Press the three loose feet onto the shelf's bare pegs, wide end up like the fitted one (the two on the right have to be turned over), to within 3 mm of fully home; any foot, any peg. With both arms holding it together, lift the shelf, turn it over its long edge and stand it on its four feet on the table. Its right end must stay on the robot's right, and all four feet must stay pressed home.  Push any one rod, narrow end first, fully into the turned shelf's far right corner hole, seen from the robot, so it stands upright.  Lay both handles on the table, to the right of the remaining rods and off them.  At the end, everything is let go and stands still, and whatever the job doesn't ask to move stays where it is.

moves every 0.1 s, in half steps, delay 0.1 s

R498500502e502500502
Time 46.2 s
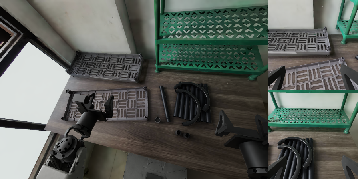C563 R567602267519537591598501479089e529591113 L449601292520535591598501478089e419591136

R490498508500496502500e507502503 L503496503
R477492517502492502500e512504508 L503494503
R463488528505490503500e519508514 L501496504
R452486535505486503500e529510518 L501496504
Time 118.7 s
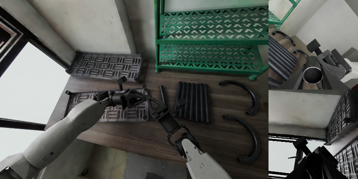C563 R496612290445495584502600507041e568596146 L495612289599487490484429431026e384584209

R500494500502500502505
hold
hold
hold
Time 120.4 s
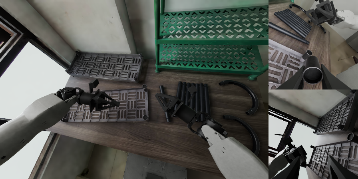C563 R507612294423502564532588535045e588588161 L452617285593530481502443418026e354561207

R504494520510486481500 L436508489510506518490
R507496525516478472500 L416512481512508526490
R507492521512486481500 L436510489509506521490
R508496527516480472500 L415512484512508526490
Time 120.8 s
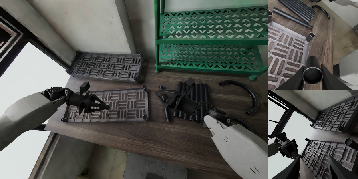C563 R506613296417509555539580545045e592585168 L440620283588544479506448415026e347552206

R505494521512486479500 L436508489510506518490
R504494526516480472500 L415512484512508526490
R504494520512488481500 L436508489511506520490
R501496522517480474500 L417510483512508526490
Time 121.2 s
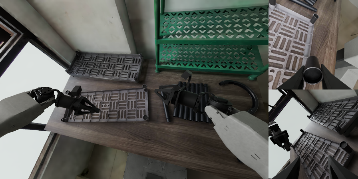C563 R506613299413518546545568558045e595581176 L426622280579558479509456411026e340541205

R500496518512488481500 L437506491510504518490
R497498523516480472500 L417510483511508524490
R500492520512486481500 L434508490510506518490
R482498531517480474481 L417510483512508526490
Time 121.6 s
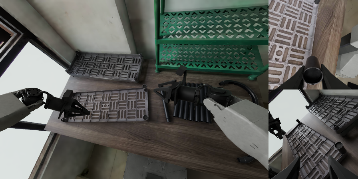C563 R505614302412529536547553570041e597577185 L411624279567572483511467406026e335529204

R485500526513488483481 L436508489509506521490e482452494
R474506532515482474490 L419510483509508525490e481436496
R476498520511486485500 L438508487508504519490
R455512528517480474500 L416512479510508527490
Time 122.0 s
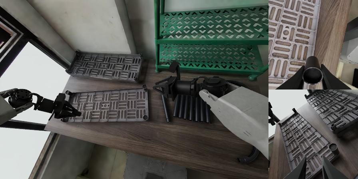C563 R501617305414541530546540579025e596574194 L397626278555582487512477404026e331518204

R466504524513486483500 L435508483509508521490
R449512529517480474500 L416510481511508524490
R462498521513486483500 L436506489508506519490
R449512528517480474500 L414510480510508527490
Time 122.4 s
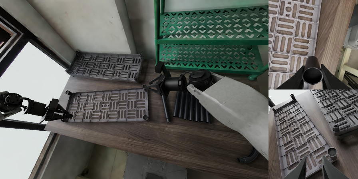C563 R493621308418552524541525588025e591572205 L383628276541591492511486402026e330505206

R430520534523472466500 L390512483515510533490
R419534540529464455500 L389512477514510534490
R403516544528464459500 L403508478511510530490
R401510544528464459500 L436510496509506521490
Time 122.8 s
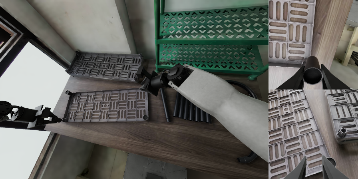C563 R481630312430569517526503597025e582568218 L364630272522597498507497400026e329495207

R407516545528466459500 L459516499505504513490
R428524534523474466500 L485524505
R444524526517480476500 L498530509
R468528515508490490500 L504528507
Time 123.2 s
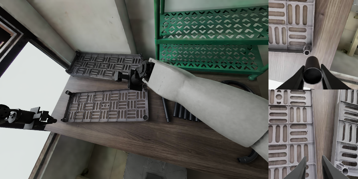C563 R465634318444581516504483598025e569563231 L360634274517599501504500400026e329495207

R492536510 L505522503
R503528503 L502516502
R502516498 L502512508
R498504498 L501506506
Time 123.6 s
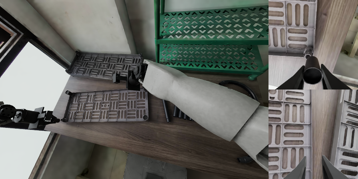C563 R467640320446583516504483598025e564563233 L360637274517599500504499400026e329501206

hold
hold
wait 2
L498506502
L497510507
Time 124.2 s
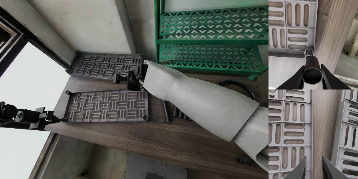C563 R466640320446583517503483598025e564563233 L360638274517599500504499400026e329504205

L498514509
L499514506
L502510508
L504508507
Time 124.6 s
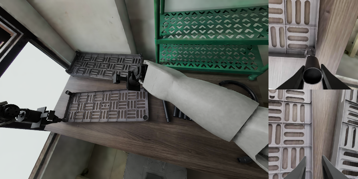C563 R466640320446583517503482598025e564563233 L359641275517599500504499400026e329507204

L504506507
L501506506
L501504504
hold
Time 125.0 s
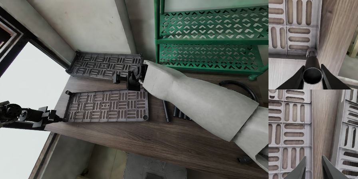C563 R466640320446583517503482598025e564563233 L360642276517599500505499400026e330509204

hold
hold
hold
hold
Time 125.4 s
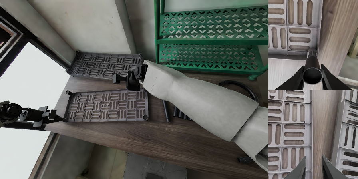C563 R466640320446583517503482598025e564563233 L360642276517599500505499400026e330509204

hold
hold
L502498502
L502498502
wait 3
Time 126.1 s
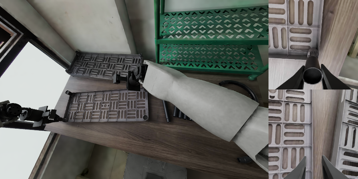C563 R466640320446583517503482598025e564563233 L360641276517599500505499400026e330510204

hold
L502502500
L502504502
L504506501
L504506499
L500508500
L500510498
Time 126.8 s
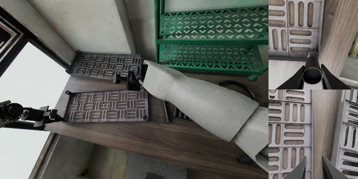C563 R466640320446583517503482598025e564563233 L361642277517599499504499400026e330511203

L500508498
L500506500
L500506498
L500506498
L500504500
L500504500
hold
L500504500
hold
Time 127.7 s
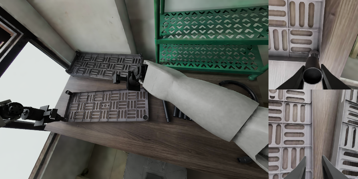C563 R466640320446583517503482598025e564563233 L361642277517598500504499400026e330512203

hold
hold
hold
hold
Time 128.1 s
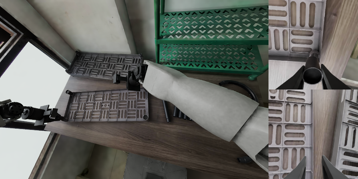C563 R466640320446583517503482598025e564563233 L361642278517598500504500400026e330512203

L497502495
L494502493
L494502493
L494500493
L496502493
L496502493
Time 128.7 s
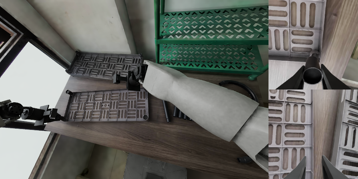C563 R466640320446583517503482598025e564563233 L361642278518598501504501400026e330511203

L496502493
L496500493
L496500493
L497502495
L497502495
L497500495
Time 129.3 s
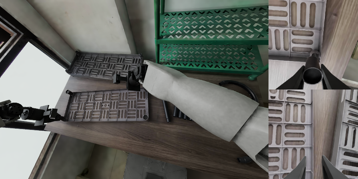C563 R466640320446583517503482598025e564563233 L361642278518598502504501400026e330511203

L497500497
L497502497
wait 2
L497502497
L497504495
L497504495
L496506493
L496506493
L496506493
L497506495
L497506495
L496506493
L497506495
L497506495
L497506495
L497506495
L497506495
L496506493
L497506495
L497506495
L496506491
L494506489
L494506489
L496506491
L498506492
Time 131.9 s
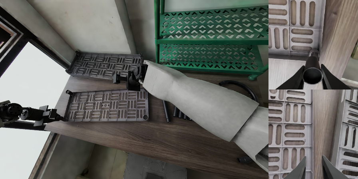C563 R466640320446583517503482598025e564563233 L360642278518598502504501400026e330510204

L498506492
L498506492
L498506492
L498506492
L498504492
L498504492
L498504492
L500506492
L501506494
L501504494
L501504494
L501504494
L501504494
L501504494
L501504494
L501504494
L501486494
L501468494
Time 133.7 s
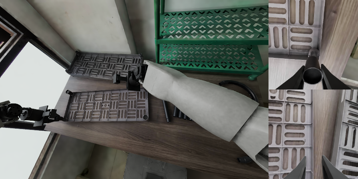C563 R466640320446583517503482598025e564563233 L359642275517599501505500400026e329507204

L502454491
L507438513
L510436518506502499490
L510444510506502499490
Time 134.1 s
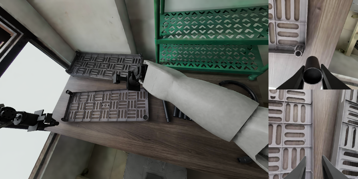C563 R466640320446583517503482598025e564563233 L358635272516599499506498400026e329498207

L510462508
L510480508
L517498523505502495490
L518510527505500495490
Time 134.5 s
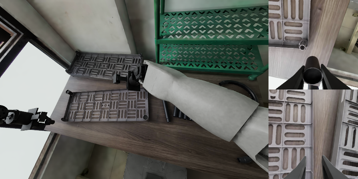C563 R466640320446583517503482598025e564563233 L357633271515599499505498400026e329494207

L520518526503500495490
L520518528
L517510529505500495490
L515504523505500495490
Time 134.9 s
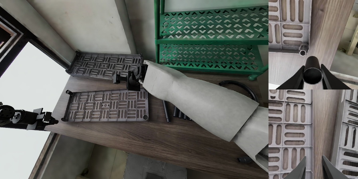C563 R466640320446583517503482598025e564563233 L359638272516599499505498400026e329500206

L513498524
L512498526
L512492526
L515490521
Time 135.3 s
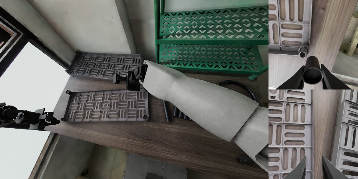C563 R466640320446583517503482598025e564563233 L359640272516599498505497400026e329504205

L512486520
L512486520
L513486522
L513486522
L508490519
L505494511
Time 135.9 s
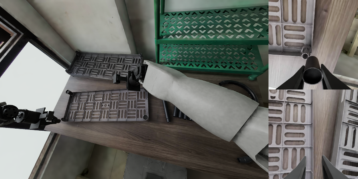C563 R466640320446583517503482598025e564563233 L359639274517599500505499400026e329504205

L505498503
hold
hold
L503504505
L506508511
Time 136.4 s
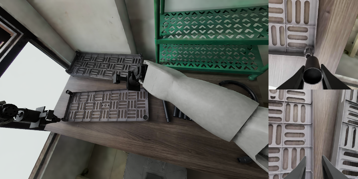C563 R466640320446583517503482598025e564563233 L360639275517598499505499400026e329506205

L509510512
L504512507
L498508502
L496504501
